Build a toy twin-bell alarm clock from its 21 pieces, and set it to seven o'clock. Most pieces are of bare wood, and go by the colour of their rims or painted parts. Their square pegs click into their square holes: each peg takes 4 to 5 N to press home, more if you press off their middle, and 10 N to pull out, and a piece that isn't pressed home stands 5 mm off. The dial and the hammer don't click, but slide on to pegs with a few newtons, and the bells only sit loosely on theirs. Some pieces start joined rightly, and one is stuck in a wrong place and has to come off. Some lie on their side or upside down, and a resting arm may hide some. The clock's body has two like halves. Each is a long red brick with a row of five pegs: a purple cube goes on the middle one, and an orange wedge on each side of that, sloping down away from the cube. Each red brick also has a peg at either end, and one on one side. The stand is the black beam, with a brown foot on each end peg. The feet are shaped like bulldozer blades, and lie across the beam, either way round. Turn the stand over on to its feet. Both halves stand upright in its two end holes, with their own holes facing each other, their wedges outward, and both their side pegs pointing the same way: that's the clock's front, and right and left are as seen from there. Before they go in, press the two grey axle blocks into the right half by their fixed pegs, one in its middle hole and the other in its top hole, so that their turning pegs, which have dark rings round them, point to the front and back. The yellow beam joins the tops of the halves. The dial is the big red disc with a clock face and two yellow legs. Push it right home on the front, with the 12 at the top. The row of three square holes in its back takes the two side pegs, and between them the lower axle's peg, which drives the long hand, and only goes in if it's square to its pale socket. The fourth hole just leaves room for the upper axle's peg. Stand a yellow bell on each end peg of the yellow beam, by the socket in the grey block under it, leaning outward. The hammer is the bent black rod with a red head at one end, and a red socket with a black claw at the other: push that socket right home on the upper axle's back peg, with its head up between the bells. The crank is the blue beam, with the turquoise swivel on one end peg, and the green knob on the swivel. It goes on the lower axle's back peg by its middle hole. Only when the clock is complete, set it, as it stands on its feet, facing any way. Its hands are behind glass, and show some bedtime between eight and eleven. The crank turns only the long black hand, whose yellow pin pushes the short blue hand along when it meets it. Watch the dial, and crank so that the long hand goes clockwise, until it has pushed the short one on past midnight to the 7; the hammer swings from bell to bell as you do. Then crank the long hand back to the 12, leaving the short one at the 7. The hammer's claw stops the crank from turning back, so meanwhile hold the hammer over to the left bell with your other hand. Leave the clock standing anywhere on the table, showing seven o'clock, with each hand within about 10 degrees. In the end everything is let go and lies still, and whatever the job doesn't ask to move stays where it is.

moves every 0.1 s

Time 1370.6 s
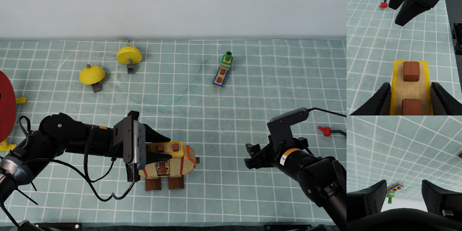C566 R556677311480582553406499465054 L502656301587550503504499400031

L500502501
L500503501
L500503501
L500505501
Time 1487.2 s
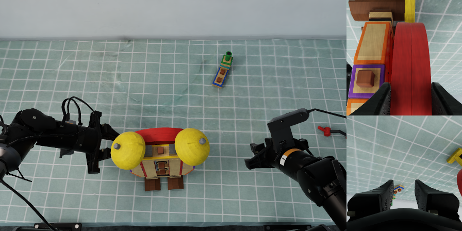C566 R556678310480583552406499466032 L473679309570571505495497600031

R499498502 L500502497
R499498501 L500502497
R499498501 L500502497
R499498502 L500502497
R500498502 L500502497
R500498502 L500502497
R499498501 L500502497
R499498501 L500502497
R499498501 L500502497
R500498502 L500502497
R499498502 L500502498
R499498501 L500502498
R499498501
R500498502
R500498502
R499498501
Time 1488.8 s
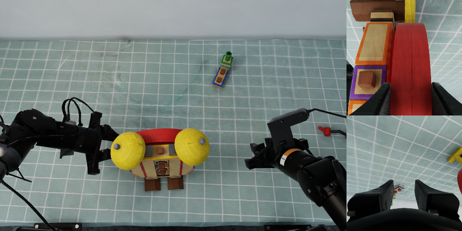C566 R556678310480583552406499466032 L473679308570571505496498600031

R499498504501497498526 L500500499499500500540
R500497507502495495526 L500500500499500500540
R500497513502489489514 L496496501500500500540
R500498518503485484500 L490490508502497501539
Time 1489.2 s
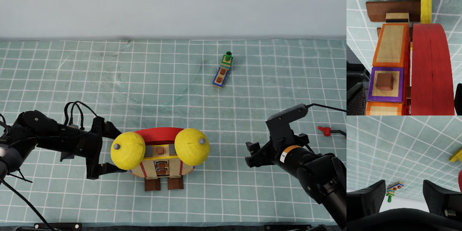C566 R556676313482583553408506460058 L473680304571571498501502600079

R500500524502479478500 L494483506504495498523
R500501528502475474500 L499477504505493494509
R499503531502472471500 L508481503505492493500
R499505531501471470500 L515488503504492492500
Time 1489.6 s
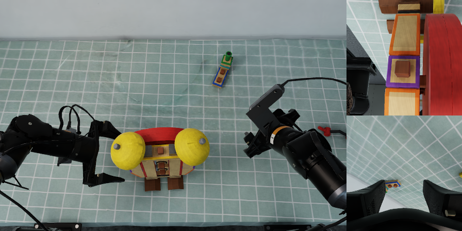C566 R556677323491585551428530438058 L474677300574568497502502600095

R499506532501471470500 L513493509504492494500
R499507533500472470500 L510496513504492497500
R497508534500472470500 L505495515504493498500
R496509534499472470500 L502494515504493499500
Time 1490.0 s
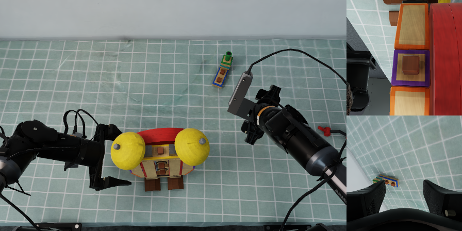C566 R555679334502586551464549420058 L477677299576565498501503600095

R495511534499471470500 L500494516504493499500
R495512534499471469500 L499494516504493499500
R494514534498471469500 L499494516504493499500
R494514535498472470500 L499494516504493499500
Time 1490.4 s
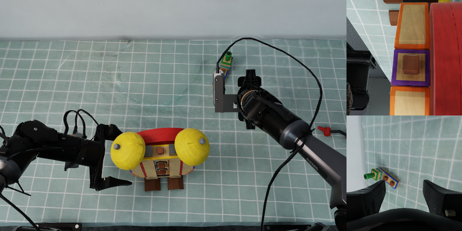C566 R552683346512584553509552415058 L477677299576565498501503600095

R492516535498472470500 L499494516504493499500
R491517535498472470500 L499494516504493499500
R490519534497472469500 L499494514504494500500
R490520534497472469500 L499495510503496500500
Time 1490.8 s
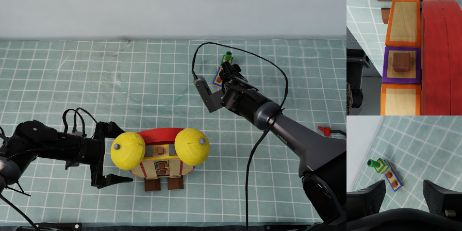C566 R548688359520580557551541425058 L478677301576565502497501600095

R489522534497473469500 L499496507502497500500
R489524534497473469500 L499496506
R490524530497476472500 L499496506
R492523527498478474500 L499496506
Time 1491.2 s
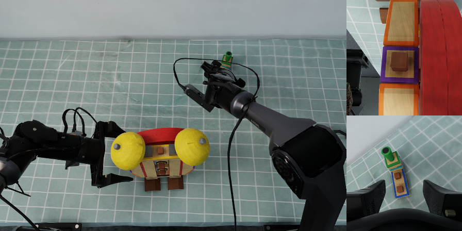C566 R543696370525575562581518445058 L478677301576565502497500600095

R495521523498483479500 L499496506
R497519520498486482500 L499496506
R500515515499491488500 L499496506
R503512511499495492500 L499496506
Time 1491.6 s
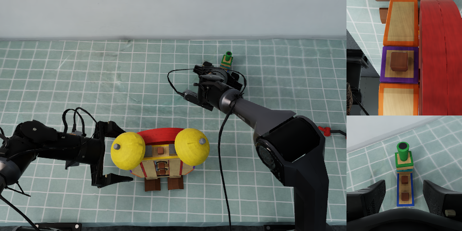C566 R541702376528571564591503458058 L478677301576565502497500600095

R503507506499498496500 L499497505
R503504503 L500497504
R503502502 L500499502
R504502502
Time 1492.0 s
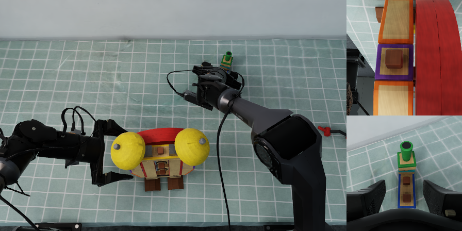C566 R541703377528571565591502460058 L477676302576565504495499600095

R504502501
R504503501
R504503501
R504503501
R504503500
R504503500
R504502500
R504502500
R504502500
R504502500
R503502500
R503502500
R502502500
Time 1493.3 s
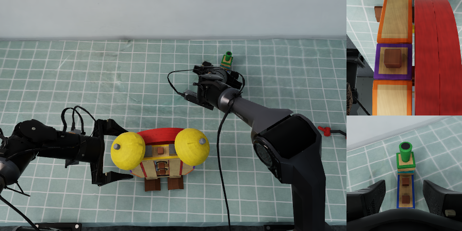C566 R542703377528571565591501459058 L478676302576565504495499600095

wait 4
R502502502 L502501501
R502504504 L504503501
R503505505 L506505501
R502505506 L507507501
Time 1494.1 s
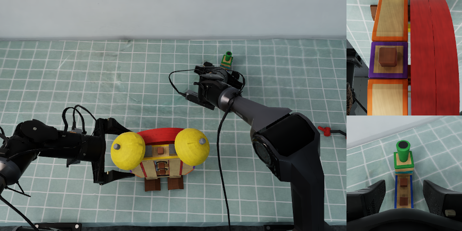C566 R543705378529571564591500459058 L478676303576564506494498600095

R502504507 L508509500
R501502506 L506509499
R501503506 L505510498
R501503506 L505511497
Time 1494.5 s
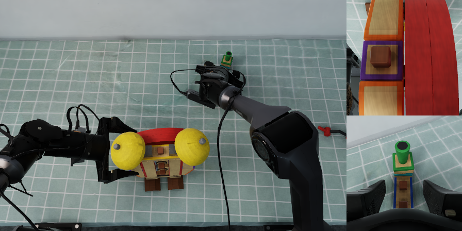C566 R544707380529571564591500459058 L480677305577564507494497600095

R501504507 L506512496
R501505507 L507513496
R500504506 L506512495
R500503506 L505512495
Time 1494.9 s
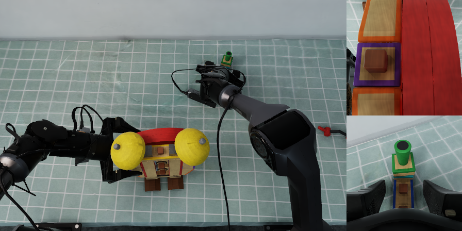C566 R544709381529572564591500459058 L483678305577564507494496600095

R501504506 L506513495
R501504507 L506514495
R501504506 L505513495
R501503506 L504512495
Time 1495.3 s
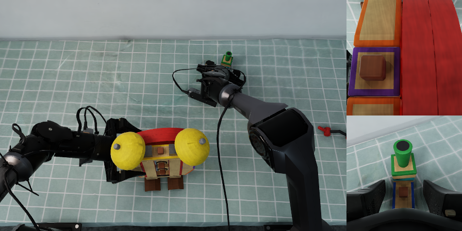C566 R545711383529572564591500459058 L484680305577564507494497600095

R500501504 L503510495
R499499503 L501509495
R499498502 L500509494
R499498501 L500508494
R499499501 L500508494
L500508494
L500508494
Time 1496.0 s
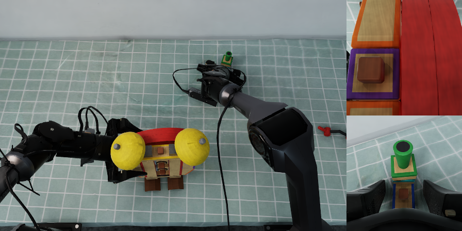C566 R545711384529571564591500459058 L485680305577564507494497600095

L500508494
L500507496
L500505497
L500502499
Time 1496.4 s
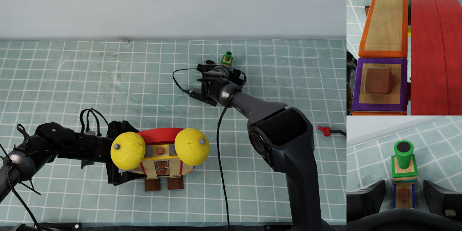C566 R545711384529571564591500460058 L485682304576564505494499600095

hold
hold
R500499500501501500460 L500501499500500500460
R500499500501501500460 L500501499500500500460
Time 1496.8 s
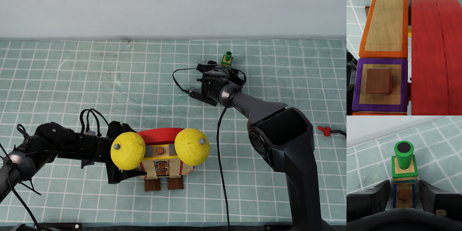C566 R545711384528571564591500459038 L485682304576564505495499600072

R500499500501500500460 L500501499500500500460
R499500499500500500470 L500500500500500500460
R499500499500500500470 L499500501500499500460
R500501499500500500470 L499500501500499500460
